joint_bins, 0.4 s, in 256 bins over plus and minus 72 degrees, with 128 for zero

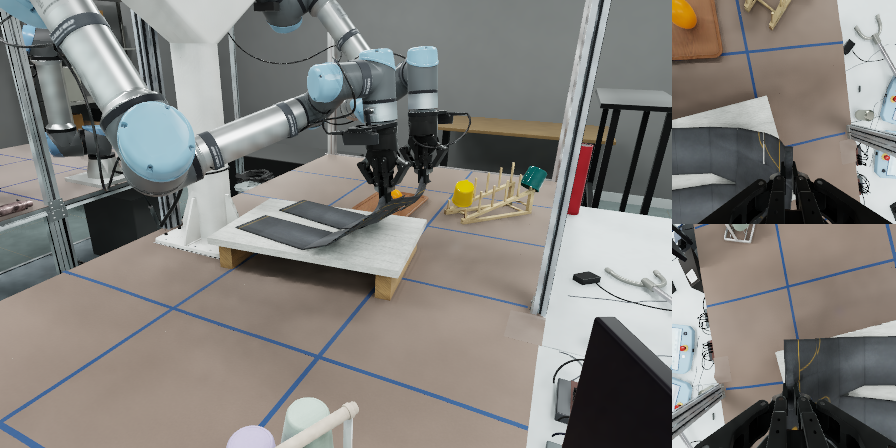R joints 48 -36 86 -104 114 154, 619 -115 261, 13 -3 -99, -97 18 -13, 12. L joints -51 -149 -76 -88 -121 -134, 659 73 262, 11 -10 -99, 97 -19 13, 12. Camera 956 -1087 603, -40 84 -37, 90 43 1

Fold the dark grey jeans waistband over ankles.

130 141 148 96 125 127 0 122 123 102 157 128 131 1
